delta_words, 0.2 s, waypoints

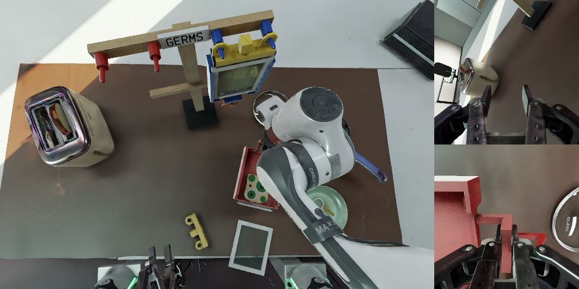R 181 631 103, 0 100 -4, 23 4 97, 12. L -141 521 -206, -26 42 87, 60 77 -19, 46. Camera 763, 2 99 15, 100 -2 0

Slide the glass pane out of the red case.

R right 0 close 12 L left 32 up 16 away 18 tipnear 4 ccw 4 tipright 4 close 1
